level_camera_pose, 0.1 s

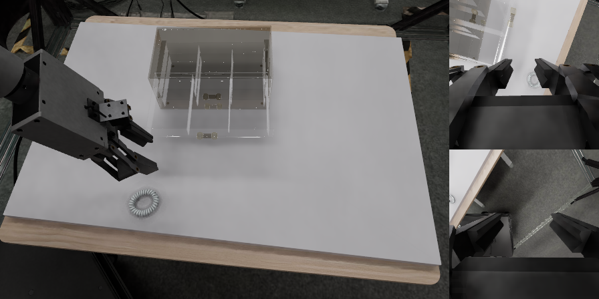R 108 229 -218, -1 100 0, 63 0 -78, 74. L -147 445 217, 34 94 8, 24 0 -97, 39. Camera 566, -4 90 44, 100 5 0
R527557196499600500563500422074 L463611304534594508524500403039

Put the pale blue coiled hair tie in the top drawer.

L462613302532595508526499403054
